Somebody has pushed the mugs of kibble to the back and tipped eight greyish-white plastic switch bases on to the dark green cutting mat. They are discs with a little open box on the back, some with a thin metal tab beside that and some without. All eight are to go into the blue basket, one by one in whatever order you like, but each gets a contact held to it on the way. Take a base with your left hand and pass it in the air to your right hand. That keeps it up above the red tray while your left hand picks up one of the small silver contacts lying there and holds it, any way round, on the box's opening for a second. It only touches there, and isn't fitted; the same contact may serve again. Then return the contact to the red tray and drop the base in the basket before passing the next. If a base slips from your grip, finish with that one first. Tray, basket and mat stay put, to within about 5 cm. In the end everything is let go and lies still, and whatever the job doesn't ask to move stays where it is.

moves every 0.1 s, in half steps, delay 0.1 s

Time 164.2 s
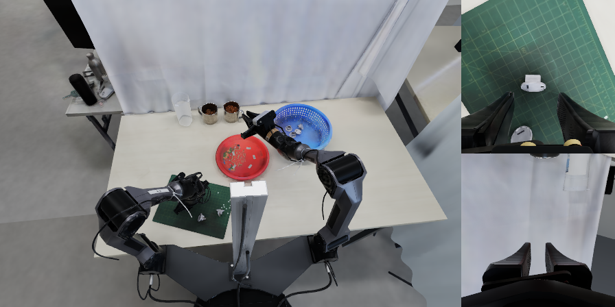C558 R511681409437511577423503436018 L458731338481597516566500575049

hold
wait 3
L494518501
L490536503
L490544505
L493542509
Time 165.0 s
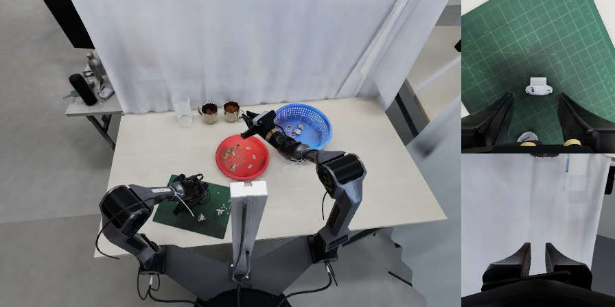C558 R511681409437511577423503436018 L456735337480597515568503574049

L495530510504496496500
L497522510504496496500
L499512508502496496500
L501508506
L502504504
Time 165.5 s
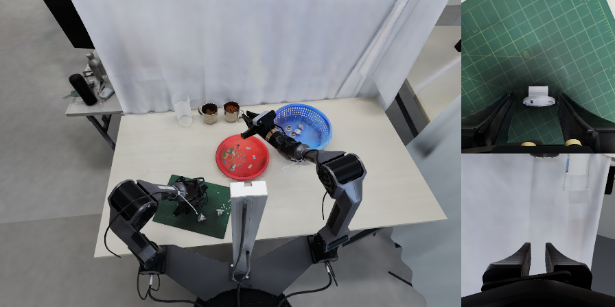C558 R511681409437511577423503436018 L455740338480597516567502574049

L502502504
L500500504
L500500504
hold
hold
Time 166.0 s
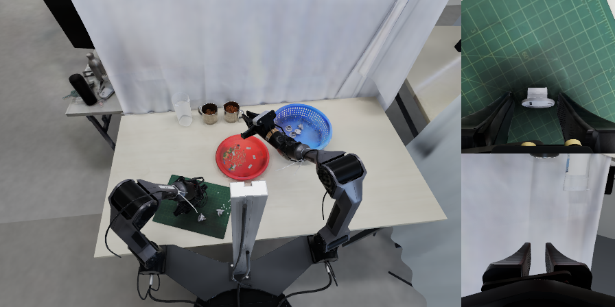C558 R511681409437511577423503436018 L455740338481597516567501574049

L502502500502500498460
L500502500502500500460
L504472498511502493465
L506444497519504486468
L510420499528506476468
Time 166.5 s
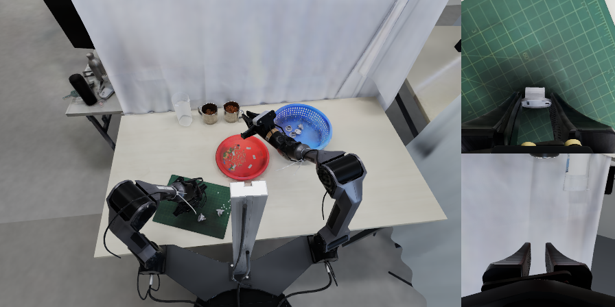C558 R511681409437511577423503436018 L455737338484597520566495575032

L514410499530506472468
L512438499522506482490
L515440507516502481490
L519434514514500479490
L521426518514498477490
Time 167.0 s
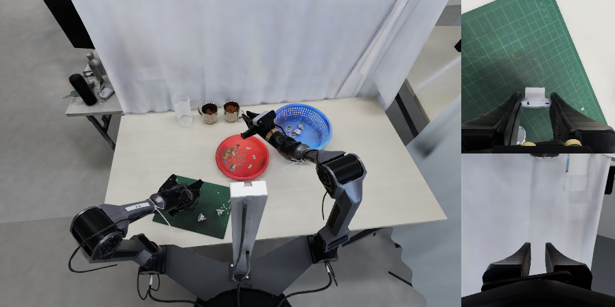C558 R511681409437511577423503436018 L458723339499593536565473571032

L524418526512498475490
L527414532510500475490
L529412537508500477490
L531412537506504476490
L531412539506506474490
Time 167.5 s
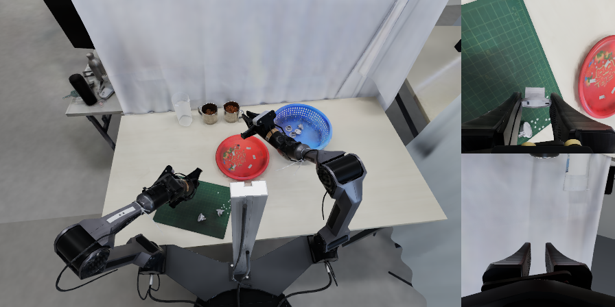C558 R511681409437511577423503436018 L462708346513590542559459570032

L531412537506508474490
L535412537506510474490
L537412539506512474490
L535418537506514476490
L539422539506518476490
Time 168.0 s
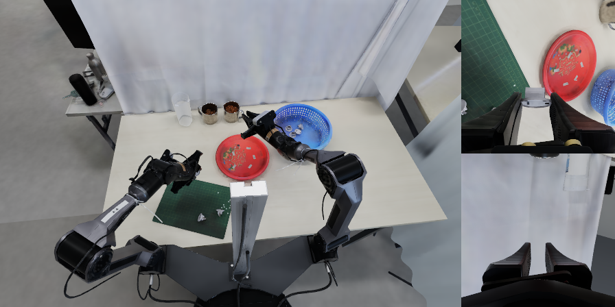C558 R511681409437511577423503436018 L468693354530585544554447566032

L541424542508522475490
L537434537508520477490
R495494488498496504500 L539432541510524475490
R488490473497490510500 L542430546510528473490
R488488473497490510500 L537442535510524477490
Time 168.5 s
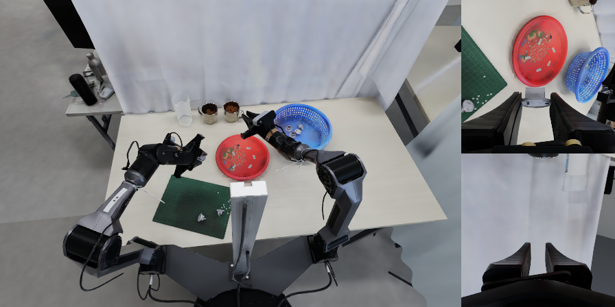C558 R510681408435511576424501435018 L474681363549577542552436557032

R480474454498484518500 L537446533512524477490
R473462438500478524500 L537448535514526475490
R473462440500480524500 L533452533514522477490
R470460433500478526500 L535452535516524475490
R468460429498476528500 L537454535516526473490
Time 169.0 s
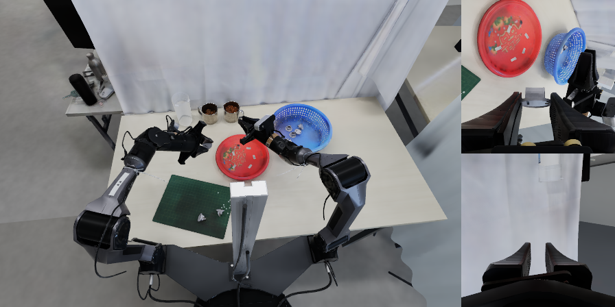C558 R505677398426504567433491426018 L480674370565566538549426546032

R473464438498478526500 L532458531516522477490
R473462438498478526500 L532460529516522475490
R477464440500480524500 L530462529518520475490
R479466442498480524500 L530464527518518477490
R484470452500484518500 L524468520516516481490
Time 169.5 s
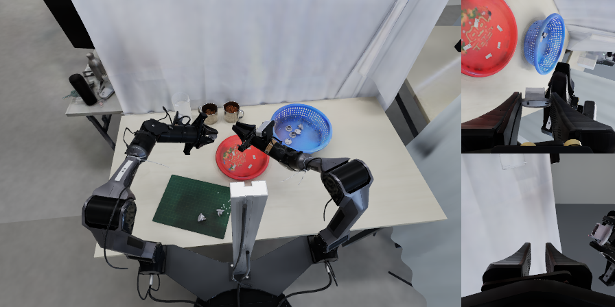C558 R500672386417493556446478418018 L484671377578552535542416534032

R487474463501488516500 L524468520516514481490
R491478469501490512500 L522470522516514479490
R492480475499492510500 L522472520516512479490
R494482479499494510500 L521472518514512481490
R496484480501494508500 L519472516513510483490
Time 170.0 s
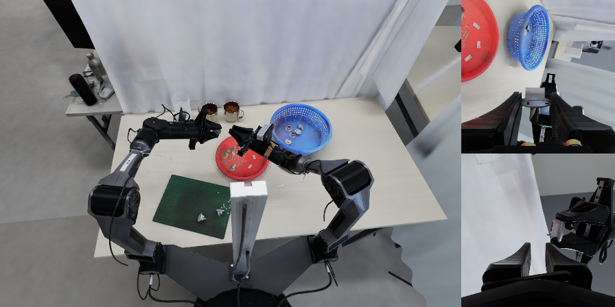C558 R497669381415487551454474415018 L488670381585542532534410526032

R497486484501496506500 L517472513513510483490
R501488490 L517474513515510483490
R501490494 L517474513515510483490
R502490496 L513474509511506487490
R502490496 L508472505509504491490
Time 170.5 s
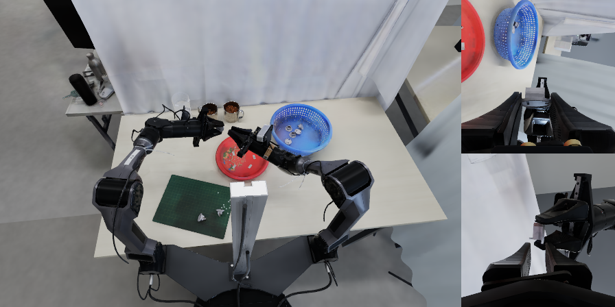C558 R497669380414486549455473415018 L490670384589534530528406521032

R502490496 L506472501508504495490
R502492496 L506474501508504495490
R502496498 L506476499506504495490
L506478499506504497490
L504480498504502496490
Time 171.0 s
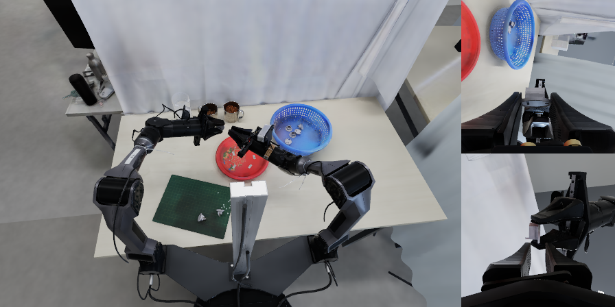C558 R497668379414485549456473414018 L490668384590532530527406519032

L502486498
L502492498
L500496498
L500496500
hold
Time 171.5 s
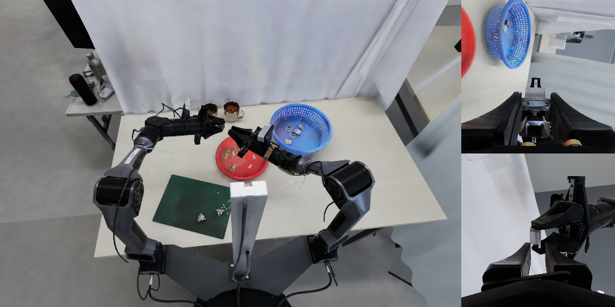C558 R497668379414485549456473414018 L491667384590531530526405518032

R489500507500498500500
R479498512502496502500
R474498518502494502500
R475500514502494500500
R477502510
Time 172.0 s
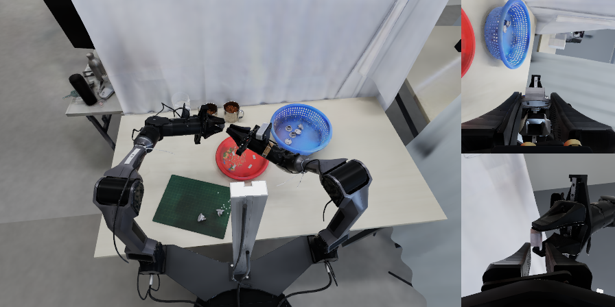C558 R495667381414483547458473413018 L491666384590530530526405518032

R479502510
R477504510500496498500
R479506512
R481508510
R483508509
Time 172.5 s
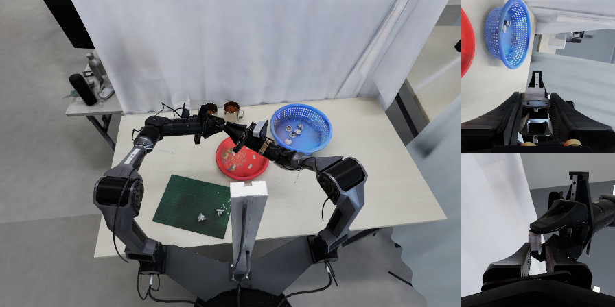C558 R492666383413482546460474412018 L491666384590530530526405518032

R487510507
R489510507
R492510505
R492510505
R492510505
R492510505
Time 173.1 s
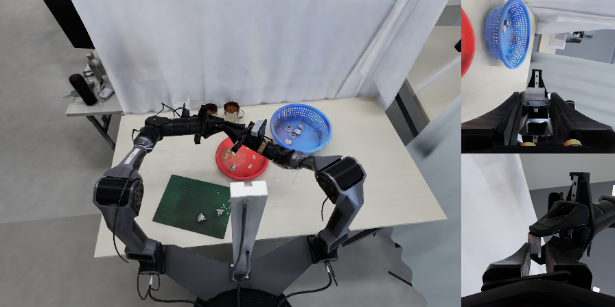C558 R491666383413482545460474412018 L491666384590530530526405518032

R494508503498500498481
R496508504498500498481
R498504502500500500493
R502504504 L502500496
R502504504 L502500496
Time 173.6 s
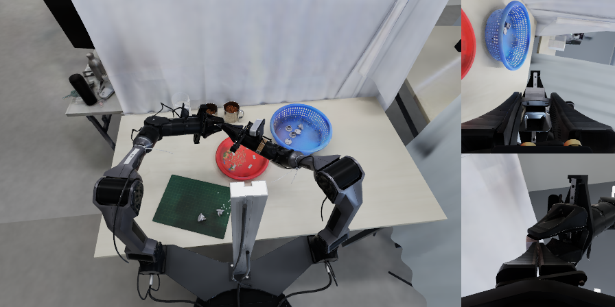C558 R489666383412483545461473412001 L490666385590531531526405518032

R502504502 L502500496
R500504502 L502500496
R500504502 L502500496
L502500496
L502500496
L502500496
L504500496
L502500496
L502500496
L502500496
L502500496500502500514
L502500496500502500513
L502500496500502500511
R502494498 L498502504
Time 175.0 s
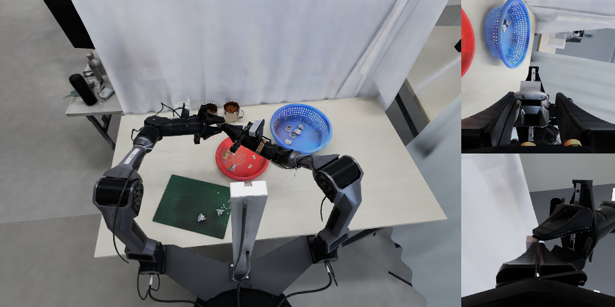C558 R489667384412483545459475412001 L490666384591530530526405518044

R519500488 L497502506
R536504479498498500499 L497502506
R544512476503500492499 L496502506
R544518476509500485499 L493502507
R534522479522498478499 L493502509
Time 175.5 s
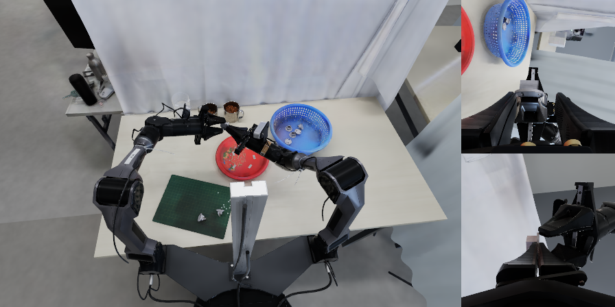C558 R495671382413487547457476413001 L491666383591530529526405518044

R527520484532496473499 L493502507
R523518488537496469499 L495502508
R521518490537496467499 L497502506
R519520490537498467499 L497502506
R521522490537498467499 L497502506
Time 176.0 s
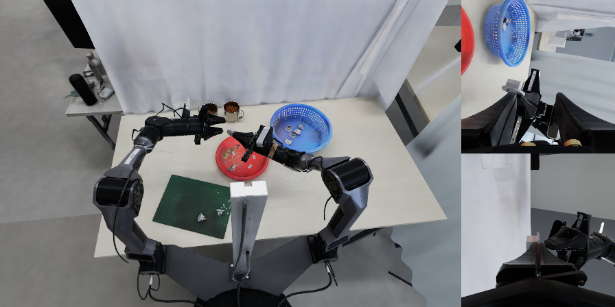C558 R500677381410498544456505410001 L491666383591530529526405518044

R521524490537498465499 L498500504
R521524492535498465499
R521524492535498465499 L478494494
R521524492535498467499 L459488486
R523524492537500467499 L457498486499502508500
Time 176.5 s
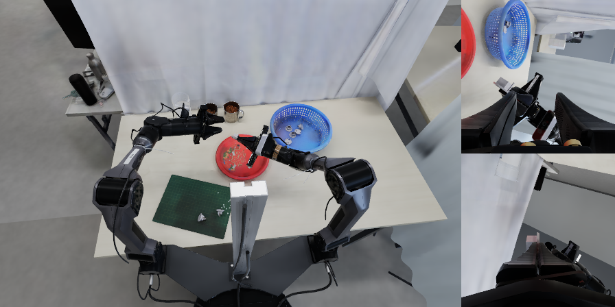C558 R505685381411511544462536415001 L488665385590530532526405518044

R523522492537500467499 L469516483499506516500
R521522494535500467499 L495550494496506528500
R521520494533498467499 L514568503497508538500
R514512495524498476499 L518560506497506532500
R515512493524498478499 L521570512495504536500
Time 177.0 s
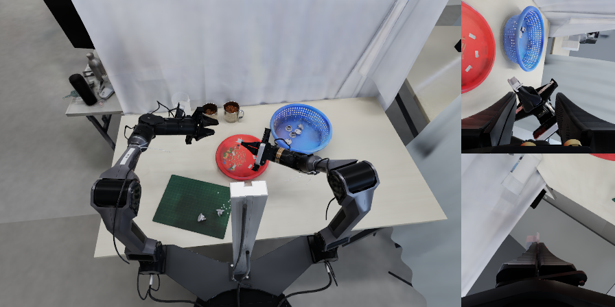C558 R509691381415522548475562426001 L485672384584545529542411516044

R517514493526500476499 L523578518497504540500
R514508495524500480499 L519564516497502532500
R516510497524500480499 L519572516497502534481
R516510499526502478499 L521576518497502538481
R514506499521502484499 L519562516497502532490
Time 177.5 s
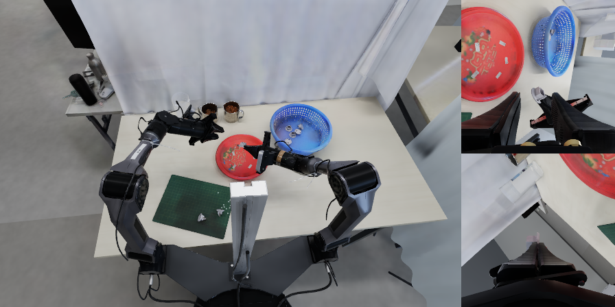C558 R512696380419529550488576437001 L488685388573563527562423515026

R516508499524502480499 L519568518497502536500
R516510497526502478499 L518576520499504540500
R512508497522502482499 L517562515499502534500
R512510497524500480499 L517568515499502536500
R514510497526500478499 L518574520499502540500
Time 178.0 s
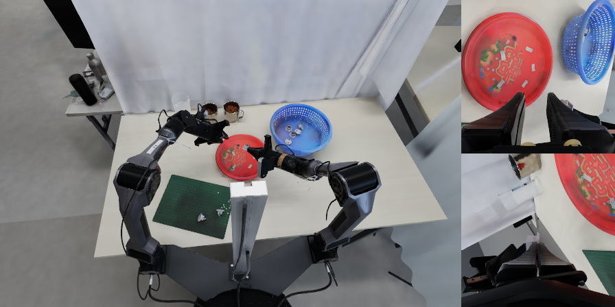C558 R515701380424534556501586450001 L492698391556579524579440514026

R510506497521500484499 L517560517499502532500
R510510497522500482499 L517566517499502536500
R512514497524502480499 L518572522501502540500
R510512497520502482499 L517558517499500532500
R512516497522502480499 L515566513499502536500
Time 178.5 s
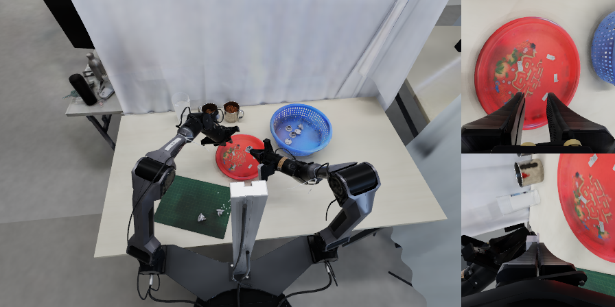C558 R518704380430536562517592465001 L496712395535591523591461512026

R514520497524502478499 L517570513497502538500
R510516497520500482499 L513558511497502534500
R508510499519500484499 L511558507497502534500
R506504501519500490499 L509550507497500530500
R506504499519500490499 L509546509500500528500
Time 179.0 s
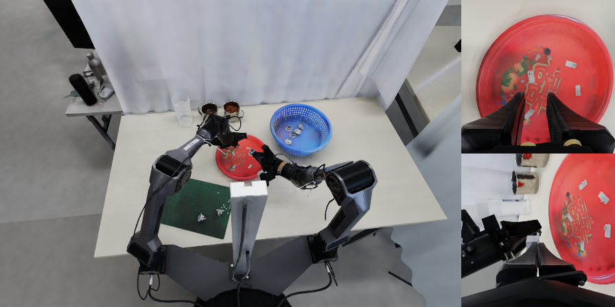C558 R521709380436539566532592477001 L499723399517596522598481510026

R506504499517500491499 L508542505500500526500
R502498498512500497499 L504528500498500520500
R502498498514500495499 L502522500499500516500
R502500498515500493499 L502520500499500514500
R504502498517500491499 L502520502499500514500
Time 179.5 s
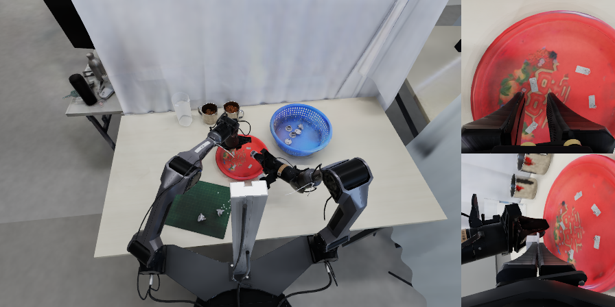C558 R523712380439539570541590485001 L500729400506598521599492508026

R504502498517502491499 L502520500499498514500
R504498498515502493499 L502518498499498514500
R504498500515500493499 L500510496499498510500
R504500500515500491499 L498506496499500508500
R502498498512500497499 L498502496
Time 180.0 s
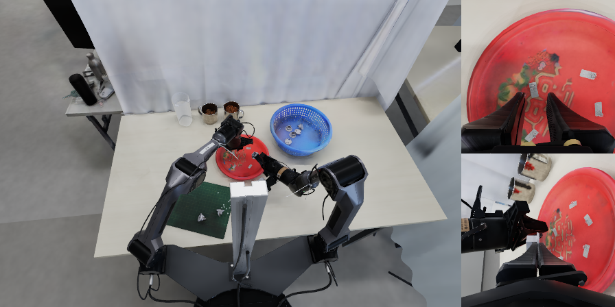C558 R525715380443538573550587493001 L501732401500598521600498508026

R500494498508500501499 L498502496
R498490500504500504499 L498502496
R496488500503500506499 L498502496
R496488500503500506499 L498502496
R496488500503500506499
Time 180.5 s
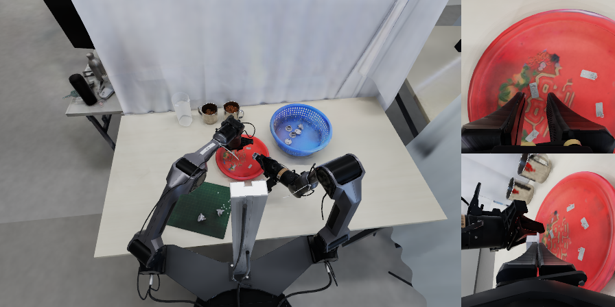C558 R525715380444537574551586496001 L501732401499598521600499508026

R498490498
R498494498
R498496498
hold
hold
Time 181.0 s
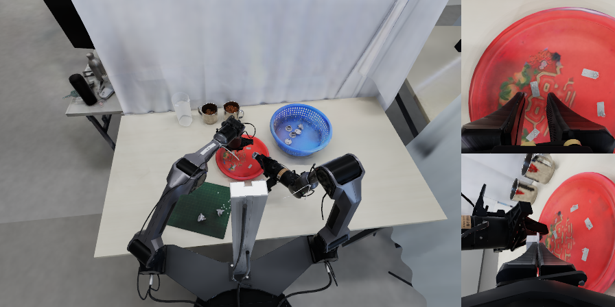C558 R525714380443536574550587497001 L501732400498598521600500508026

hold
hold
L500518500
L498534502500498498500
L500542504
L499544508
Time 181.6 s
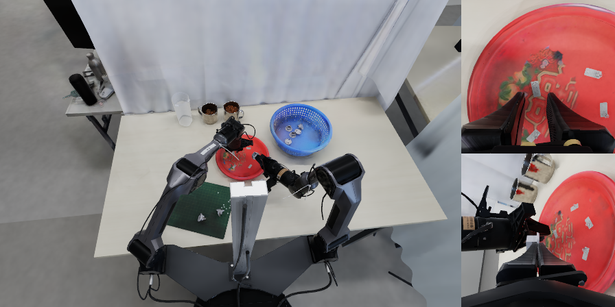C558 R524714380443536574549587496001 L500736400498598520600500509026

L499534510
L499524512
L499512510
L499508510
L497504510
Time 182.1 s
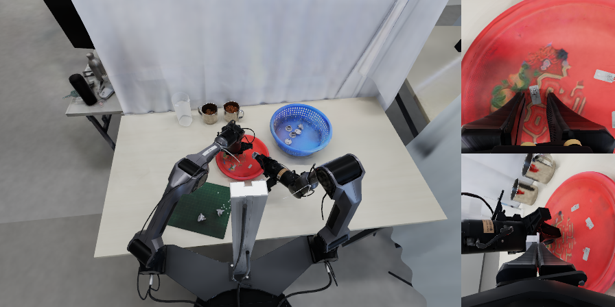C558 R524714380443535574549587496001 L501740400498598520600500509026

L497502510
L497502510
L497502508
L499502506
L498502504
L498502502500500500474
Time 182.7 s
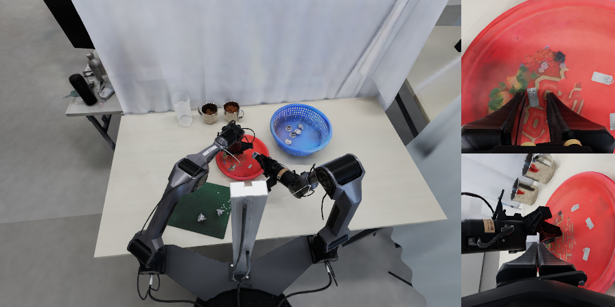C558 R524714380443535574549587496001 L501740401499598521600499508026

L498502502500500500474
L491480485498500500488
L483460468498500500493
L480438456495494494493
L488418455493488485493
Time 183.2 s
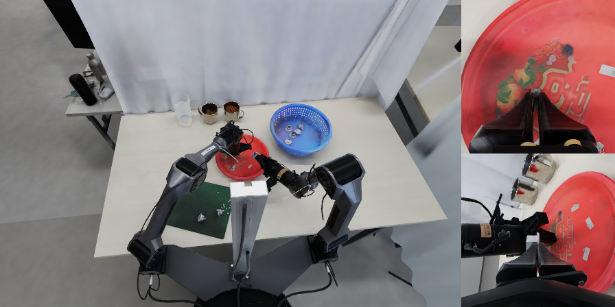C558 R524714380443535574549587496001 L498737397498598519600501509007

L497430470495488486493
L507438470490480479493
L511446465482474474493
L514444459477470468493
L514440457475468466493
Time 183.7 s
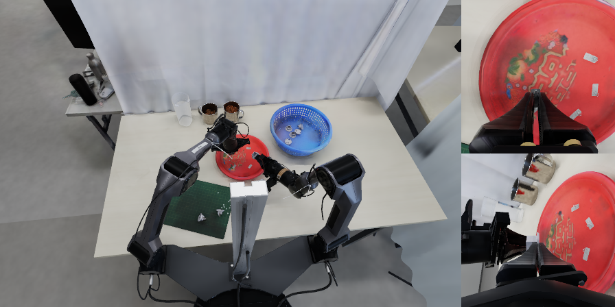C558 R524714380443535574549587496001 L499725392510599514596487524007

L518438457475468466493
L520438458477468466493
R486500499 L520438458475468466493
R472500498 L520438458475468464493
R458498496 L517444463479472468493
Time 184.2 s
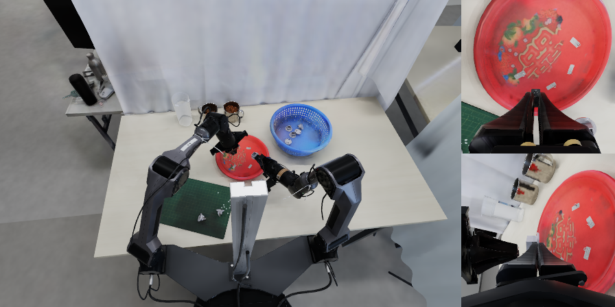C558 R523714379442535574548587496001 L502714386530595504583472548007

R454498500 L515454469482478474493
R458502502 L512462475486484481493
R464504503 L512468477487488485493
R472508502 L510472481489490487493
R480508502 L508478483493494489493
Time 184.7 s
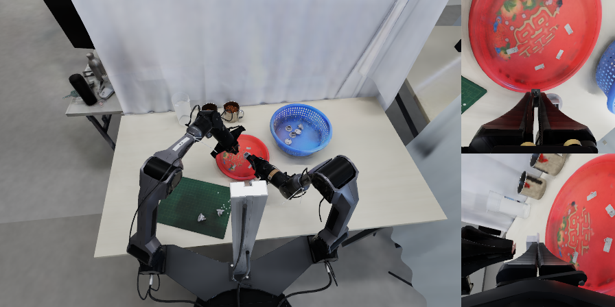C558 R514712378442534574548588497001 L503708382541591501572467561007

R484510503498502496499 L507480485493496491493
R482508502 L507478485493496491493
R480508502 L507476485493496491493
R480508502 L507476485493494489493
R482508502 L507478485495496492493
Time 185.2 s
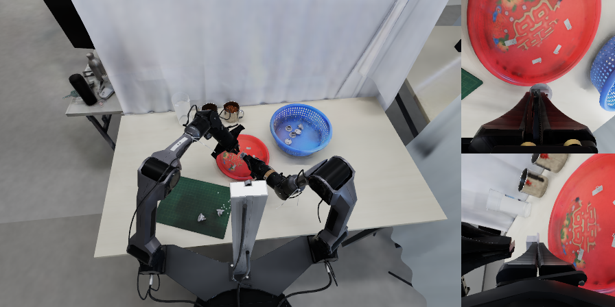C558 R511712378443534575548588496001 L504706381545589500568466565007

R488510503 L507482487495498494493
R494510503 L505484488496500496493
R496510504 L505486490
R496508504 L505486490
R496508504 L505486490
